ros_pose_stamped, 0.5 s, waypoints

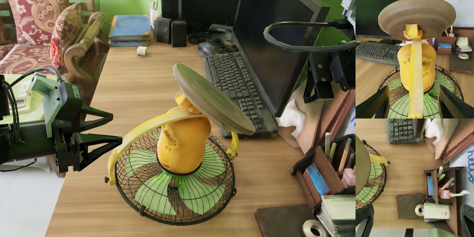R 277 -271 305, 45 2 -89, 1 -100 -2, 98. L 278 103 243, 41 -88 -23, -91 -40 -10, 56. Camera -53 -11 560, 74 -1 -67, -2 -100 -1
right_pose: {position: {x: 0.2770, y: -0.2711, z: 0.3053}, orientation: {x: -0.972, y: -0.001, z: -0.233, w: 0.010}}
right_gripper: {position: 0.0982}
left_pose: {position: {x: 0.2782, y: 0.1033, z: 0.2429}, orientation: {x: 0.638, y: -0.454, z: 0.539, w: 0.308}}
left_gripper: {position: 0.0561}

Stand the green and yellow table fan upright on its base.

left_pose: {position: {x: 0.3076, y: 0.0340, z: 0.2144}, orientation: {x: 0.643, y: -0.477, z: 0.508, w: 0.319}}
left_gripper: {position: 0.0556}
